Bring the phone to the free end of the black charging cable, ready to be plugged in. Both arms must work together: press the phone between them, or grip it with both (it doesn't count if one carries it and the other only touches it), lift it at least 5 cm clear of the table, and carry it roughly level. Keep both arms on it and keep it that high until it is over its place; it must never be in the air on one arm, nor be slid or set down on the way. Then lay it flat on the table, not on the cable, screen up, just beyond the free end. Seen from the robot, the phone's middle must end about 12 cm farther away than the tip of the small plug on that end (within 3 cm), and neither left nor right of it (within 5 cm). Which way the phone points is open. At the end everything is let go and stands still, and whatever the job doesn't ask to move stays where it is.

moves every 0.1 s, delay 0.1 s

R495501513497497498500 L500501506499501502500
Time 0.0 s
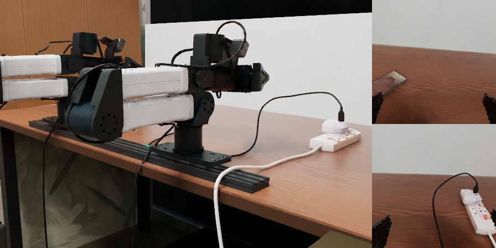C512 R543528524566507575575488435102 L460529600581514558559489420102

R489502526494493495500 L500502512499503504500
R486506534491492493490 L501502515499505505500
R489509534489494491490 L504498512500509506500
R490510533489495490495 L507493510502511505500
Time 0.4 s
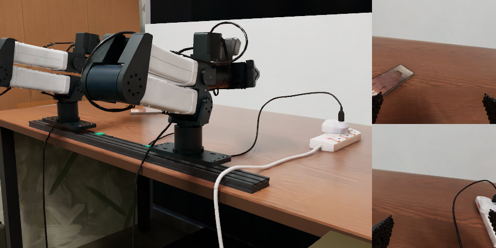C512 R537527535556507583582483446095 L458533606578522559562488422102

R490512533488494489492 L507489511503512505500
R489509534489493488493 L507489511503512505500
R489503535490493488500 L507489511504511505500
R488495538492491487493 L507489512505511504500
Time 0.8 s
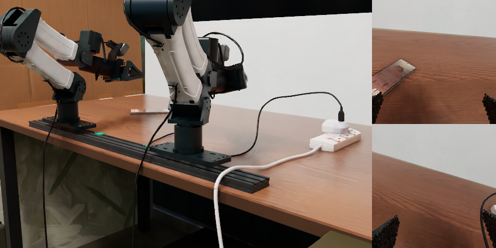C512 R532534546547515587586469459086 L458535611579531553558489419102

R488489541495490485493 L506489515505511504500
R488488540497490485500 L505490515505510504500
R485493541496489485493 L505489515505510505500
R483494543496487485493 L505489516506510505500
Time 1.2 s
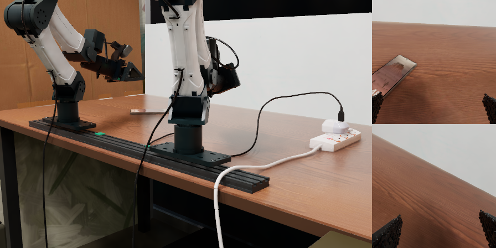C512 R527536560538518591585455473075 L459537616580539545552490415102

R484493541497487486500 L504490516505509504500
R482493542497486486493 L503494515504509505500
R480494543498485485493 L503496516504509505500
R481493540499485486500 L503494516505509505500
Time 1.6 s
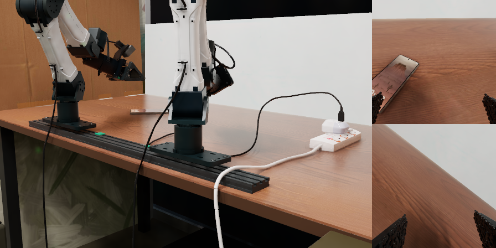C512 R524538570530521593582445486067 L459538621580544540548492413102

R480495540499485486493 L503495517504509505500
R479495542499484485493 L503495517504509505500
R480495539499485486500 L503495516504508504500
R479496539499484485493 L502495517504508504500
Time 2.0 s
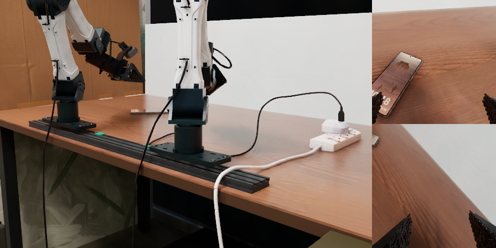C512 R519540582519522596576435500059 L458541626579551534543493410102

R478498540499483485493 L502497518504509505500
R480500536499485486500 L502496517504508504500
R479501536500484485493 L502497517504508504500
R477502539500483484493 L502499518504508505500
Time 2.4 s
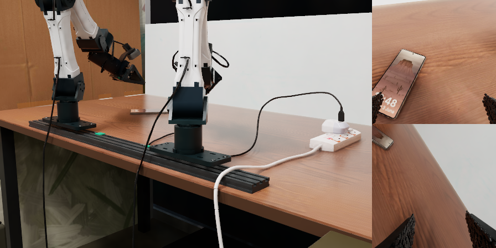C512 R514541594508523597566426512051 L458543630577557529538495408102

R480501534500485486500 L502498517504508504500
R478501534500483486494 L501499518504508504500
R478501537501482485494 L501501520503508505500
R480501532502484487500 L501500518503506504500
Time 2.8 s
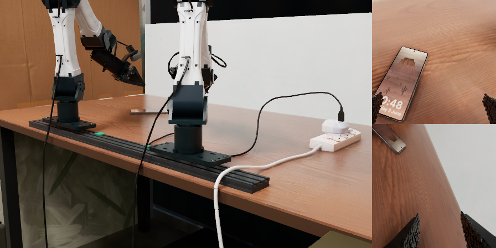C512 R509544604497526597553418523042 L458545634575563522533495406102

R478503532502483485500 L500501518504506505500
R476505535502482484500 L499503519503507506500
R479502530503484487500 L499503518503506505500
R478503530504483486500 L499505519504506505500
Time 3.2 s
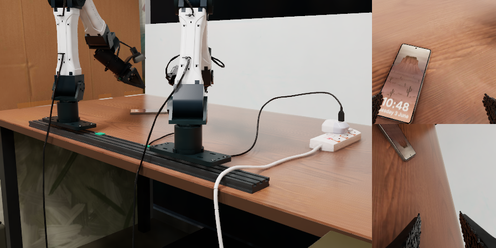C512 R504547615485527595537413531040 L458547638572568517527495404102

R477505534503481484500 L499506520503506506500
R480503528503485487500 L499504518503505505500
R479503528505483486500 L499506518503506506500
R477505532506481485500 L499508519502507507500
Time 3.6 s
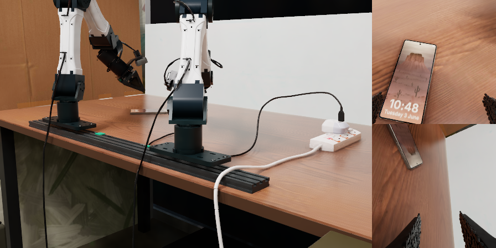C512 R500549624475530592521409535040 L458550642568572512522496403102

R481504526505484488500 L500506517502505505500
R479507525505483487500 L500508517502506506500
R477506528506481486500 L501508516501506506500
R480503525507484488500 L501506516502506505500
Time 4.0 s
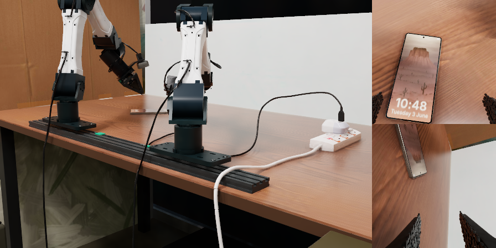C512 R496553632465532588505407536040 L457554647563577508518495402102

R481505521507485489500 L501507513502505505500
R482505519506485490500 L501506512502505504500
R483505519506486490500 L502507512502505504500
R484504516506487491500 L503507510501505503500
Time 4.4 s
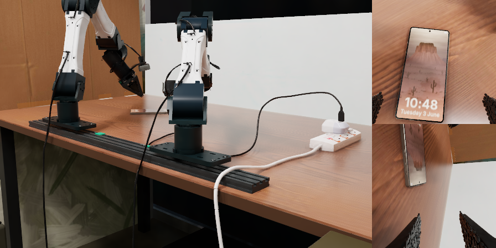C512 R492555640457532584490406531040 L456556650559581505515496401102

R486502511505490494500 L504504507501505502500
R487502509504491495500 L504502507502504501500
R488502509503492495500 L504501506502504501500
R488502510504492495500 L504502506501504501500
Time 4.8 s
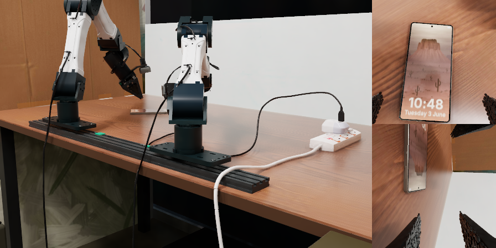C512 R490556643452533581482406528040 L455558652556583503512496401102

R489503510504493496500 L504503506500504501500
R489504509504493496500 L505504506501504501500
R489505509503493496500 L505504507501503501500
R490503507503494497500 L505502505501503501500
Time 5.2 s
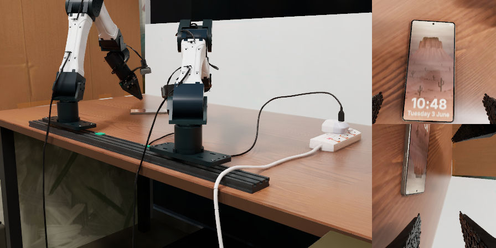C512 R489557646449533579477406525040 L455559653554584502510495401102

R491501504503495498500 L504501504
R492500502502496499500 L504500503
R492500502502497499500 L504500503
R493500503501497500500 L504500503
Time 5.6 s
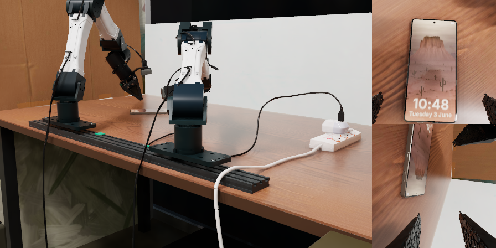C512 R488558646448534579475406523040 L455560653553585502510496401102

R493500503501497500500 L504500503
R494501502 L504500501
R496501500 L503499500
R498501500 L502499500
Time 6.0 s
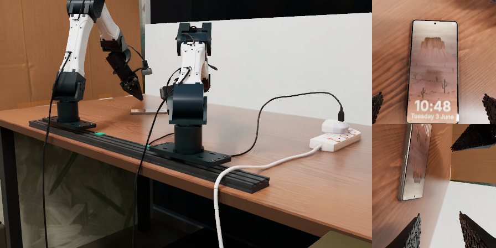C512 R486557647446533578474406522040 L456560654553585501509496400102

hold
hold
hold
hold
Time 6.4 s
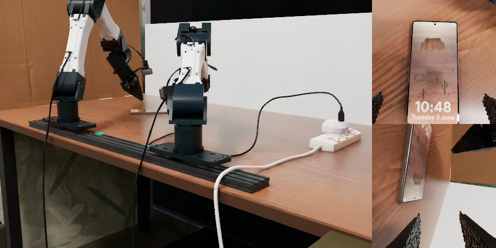C512 R486557647446533577474406522040 L456560654553585501508497400102

L512508501
L520515502
L521516502
L513518499
L505517499498498500500
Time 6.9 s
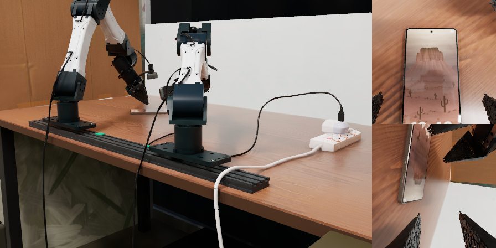C512 R486557647446533577474406522040 L462564654554584500505497400102

L501519496497498501500
L500520493496498501500
L500518493497498501500
L499516492497498501500
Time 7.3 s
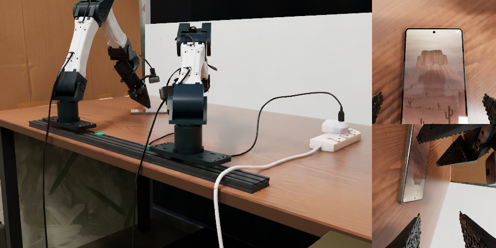C512 R486557647446533577474406522040 L463568655554584500506497400102

L499515494498498501500
L499515497
L499514499499498501500
L499513499
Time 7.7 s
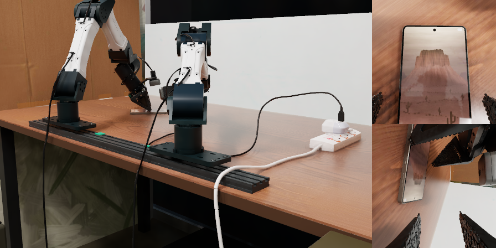C512 R486557647446533577474406522040 L464571655554584501506497400102

L499509498
L498507497
L498506497
L498506497
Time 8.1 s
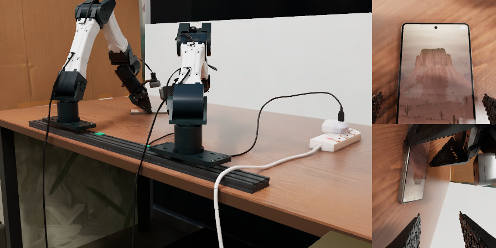C512 R486557647446533577474406522040 L464572656554584501506497400102

L498506497
L498506497
L497506496
L498505496
L498503498
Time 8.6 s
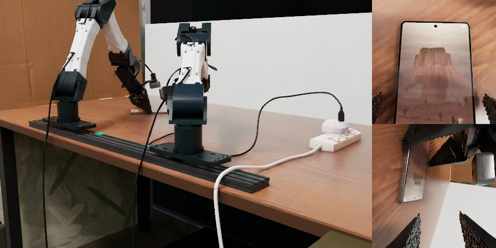C512 R486557647446533577474406522040 L464573655554584501507496400102

L498502499
L498502499
L498502499
L499501499500500501492
L500500499500500501492
L500499499499500500460
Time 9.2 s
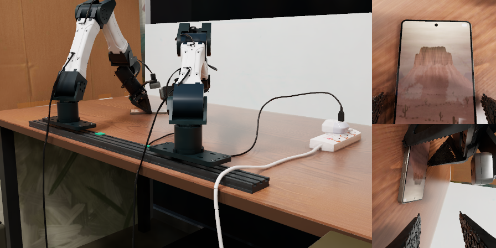C512 R486557647446533577474406522040 L464573655554584501507497400097

L500499498499500500460
L500499498499500500478
L500499498499500500478
L500499498499500500478
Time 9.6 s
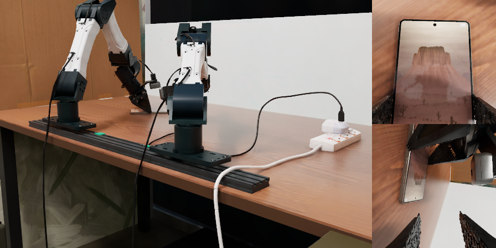C512 R486557647446533577474406522040 L464573655554584502508497400077

L499492505498500495490
L498485512497499491490
L499484510494500486490
L500484509493500482490
L501485505492501481490
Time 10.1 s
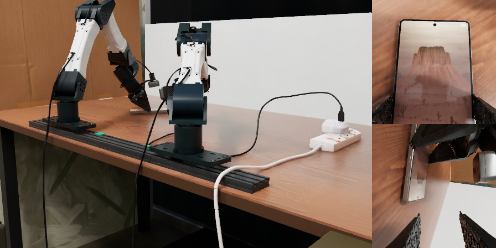C512 R486557647446533577474406522040 L463572655558582496508490401077

L503487502492502481490
L503490501495502485490
L504493501497502489490
L504496501498501492490
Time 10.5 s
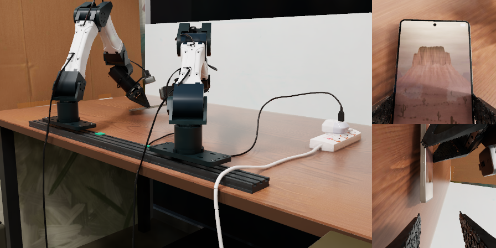C512 R486557647446533577474406522040 L463569655567573491507482402077

L504497502499501493490
L504497502499501493490
L504497502499501493490
L504498502499501495490
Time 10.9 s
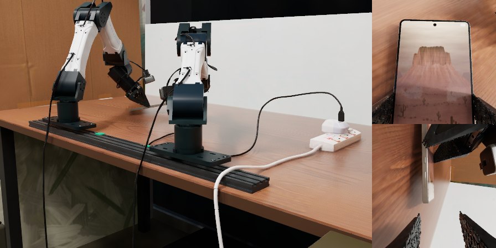C512 R486557647446533577474406522040 L463568655569572490506481402077

L503499501499501496490
L503499501500501496490
L502499501500501497490
hold
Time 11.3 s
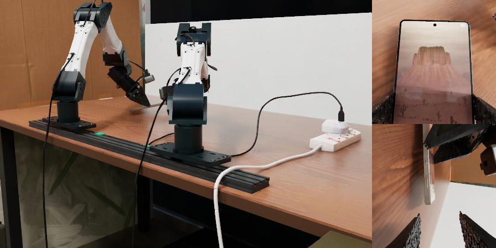C512 R486557647446533577474406522040 L463568655570571490506480402077

R496508504499499500500
R491515508497499500500
R486518512497498500500
R482517513497498499500
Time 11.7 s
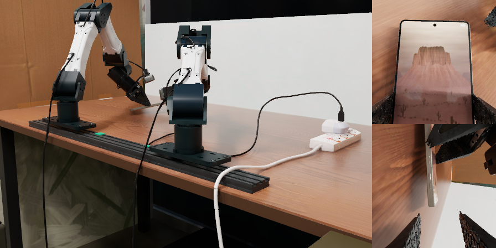C512 R485560649445534577474406523040 L464567655571569489505480402077

R483511513
R489504509
R492502509
R494503508
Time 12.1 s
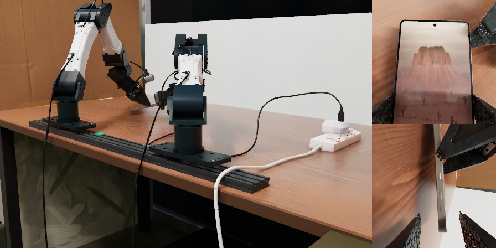C512 R480564653444536575473407524040 L464567655572569489504480402077

R494505508
R493507506
R492506506
R493505507
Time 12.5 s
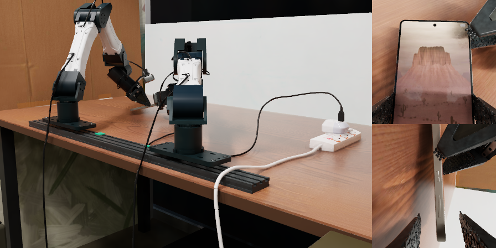C512 R479564655444536575473407524040 L464567655572569489504480402077

R493504506
R495503504
R497503501
R498503500
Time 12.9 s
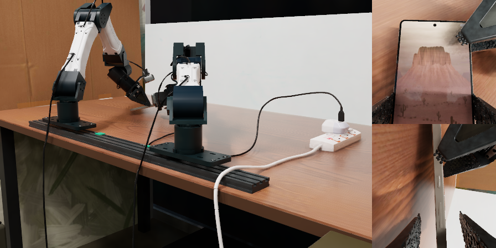C512 R477565657444536575472407524040 L464567655572569489504480402077

R498502500
R498502500
R498502500
R498502500
R498502500
R499502500
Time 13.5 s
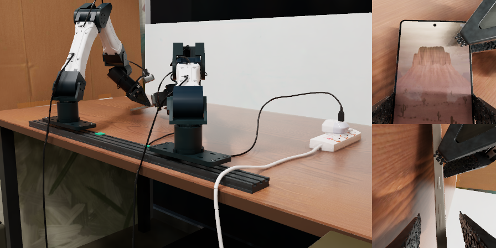C512 R477565657445536575472407524040 L464567655572569489504480402077

hold
hold
hold
hold
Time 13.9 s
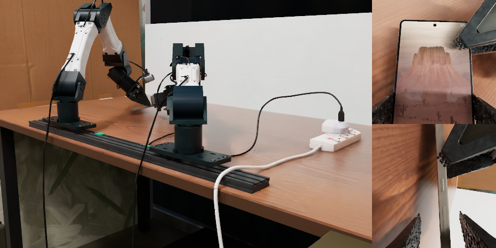C512 R477566657445536575473407525040 L464567655572569489504480402077

hold
hold
hold
R500498501502500501478
R500497501504499501478
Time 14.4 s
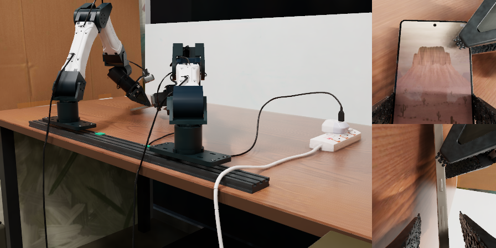C512 R477566657445536575473407524034 L464567655572569489504480402077

R500498501503499501472
R500502499501499501482
R499500499500499501492 L499502500
R499501498500499501492 L499502500
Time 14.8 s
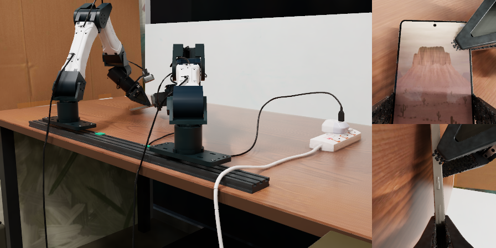C512 R477565658445533576473406521009 L464567656572568489504479402077

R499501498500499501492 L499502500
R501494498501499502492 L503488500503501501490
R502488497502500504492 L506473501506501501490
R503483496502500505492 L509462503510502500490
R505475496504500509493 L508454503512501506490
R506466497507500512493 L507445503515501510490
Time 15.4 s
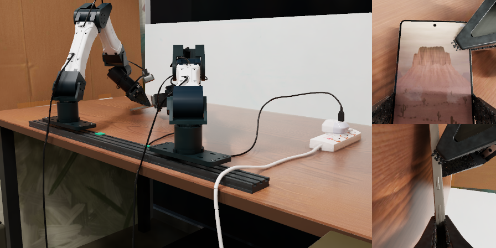C512 R477565657443528577478404519008 L463567655570570489505480402077

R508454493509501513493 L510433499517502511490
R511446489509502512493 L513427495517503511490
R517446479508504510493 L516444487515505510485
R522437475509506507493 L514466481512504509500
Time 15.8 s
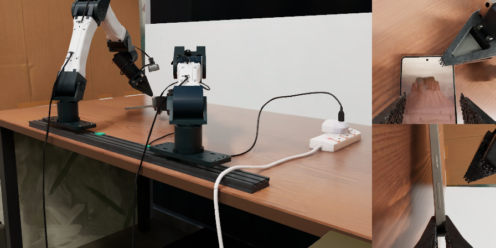C512 R478565652442517580490402514003 L468553651562578491500489401055

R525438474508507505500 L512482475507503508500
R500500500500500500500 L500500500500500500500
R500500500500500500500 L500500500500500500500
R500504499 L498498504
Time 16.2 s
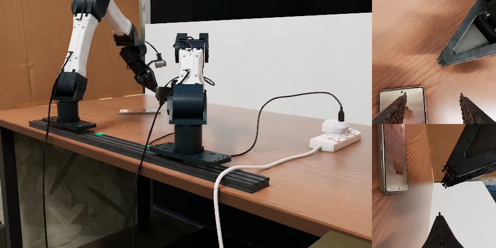C512 R481555649444511582494401510000 L471553645560579488496488401055

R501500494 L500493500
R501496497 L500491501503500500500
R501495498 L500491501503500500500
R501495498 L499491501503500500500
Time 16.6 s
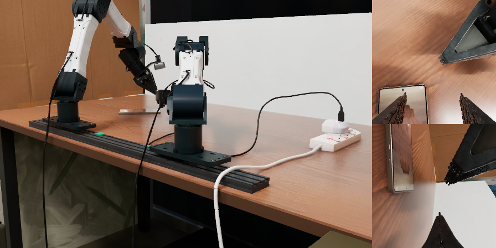C512 R481557649444512582494401510000 L471554646560579487496487401055

R498492497500500497540 L490490505505499501540
R495487497499500495540 L481488508506498502540
R490484498498499492522 L468490512507497503526
R485476500500499490500 L458492517508495504508
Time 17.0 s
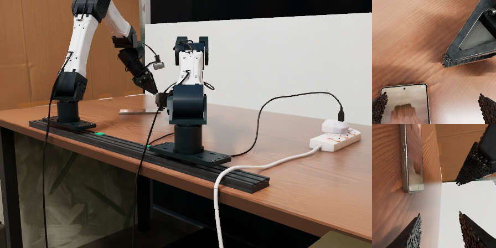C512 R481562647443518580493402517040 L469554646560579488497488401096

R487468502504499490500 L464491514509496504500
R489469503505499490500 L469494512509497505500
R493473503504499490500 L473496509508498505500
R495475504503500490500 L474498509507497505500
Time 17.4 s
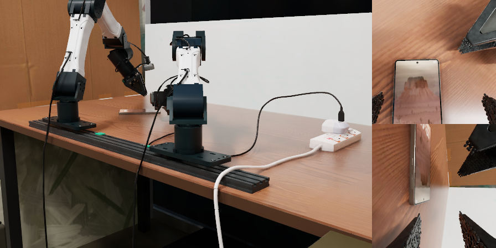C512 R476563646443526577486404522040 L459556650559581493501490400101

R495472505505500491500 L475498510507497505500
R496465508507500492500 L481496510507498504500
R496463508507500493500 L484497509507498504500
R497462509508500493500 L486498508507498504500
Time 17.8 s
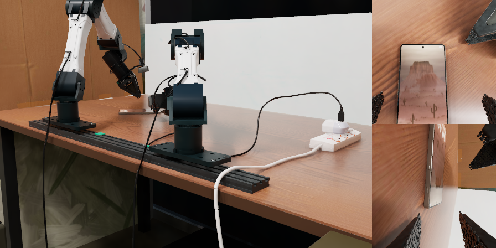C512 R475567644444534575480406528040 L454558652557582495504492400101

R497462509508499494500 L486499507506498504500
R497462509508499494500 L486498507506498504500
R497463509507499494500 L485498508506497504500
R497463509507499494500 L485499507505497504500
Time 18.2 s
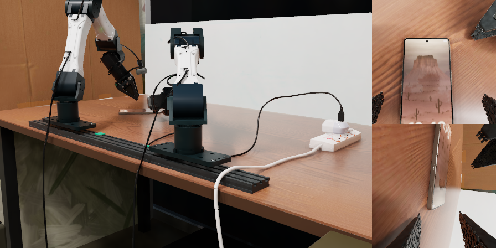C512 R475568644445538574476408530040 L451560652556583498505494400101

R497461510508499495500 L487498507505498504500
R498460510509500496500 L490496506505498503500
R498461509509500497500 L492495505505499503500
R499462509509500497500 L493495504504499503500
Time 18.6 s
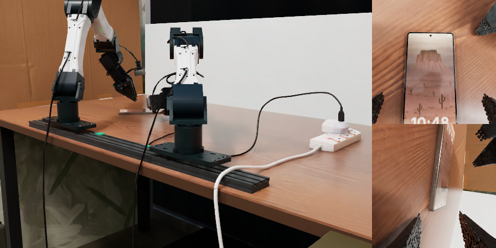C512 R474568644446540574474408530040 L450561653556583499506495400101

R498462509508500498500 L493494505504499503500
R498466508507500498500 L493494505504498503500
R499477505505500499500 L494494505504498502500
R500492501 L496493503503499501500
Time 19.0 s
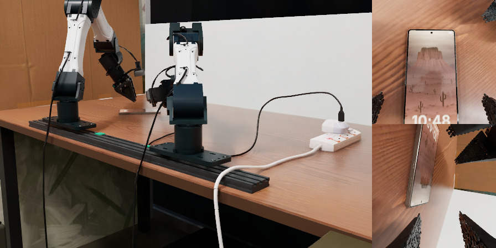C512 R474557647446535577472407523040 L449561654554584501506497400101

R501506499 L498493502
R501509499 L499496501
R501509499
R501509499
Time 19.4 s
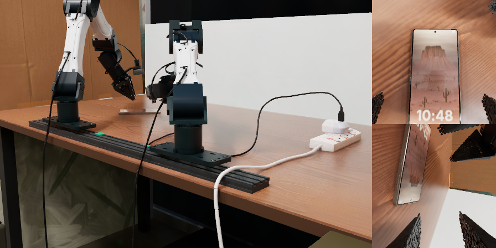C512 R474556647446535577471407522040 L448560654554584503507499400101

R501508499
R500508499
R501508499
R501508499
R500508499
R500508499
R501508499 L509509500499500500500
R500507499 L516517499498501500500
R500507499 L519521498497501500500
R500507499 L516528494494500500500
